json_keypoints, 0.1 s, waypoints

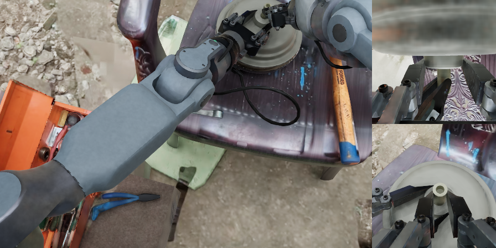R 734 -103 75, 52 34 -78, 35 -92 -17, 16. L 729 -95 51, 67 -54 -51, 62 78 -1, 41. Camera 301 18 859, 24 6 -97, 0 -100 -6
{"right": {"points": [672.4, -144.5, 169.5, 728.3, -87.1, 78.4, 740.6, -119.9, 72.2]}, "left": {"points": [648.6, -29.7, 112.7, 747.7, -71.0, 51.1, 709.9, -118.4, 51.9]}}

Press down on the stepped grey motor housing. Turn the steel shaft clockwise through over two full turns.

{"right": {"points": [666.7, -96.7, 175.5, 734.5, -91.9, 76.0, 730.4, -111.4, 74.3]}, "left": {"points": [647.3, -29.9, 111.7, 740.0, -79.8, 50.7, 714.9, -111.2, 51.5]}}
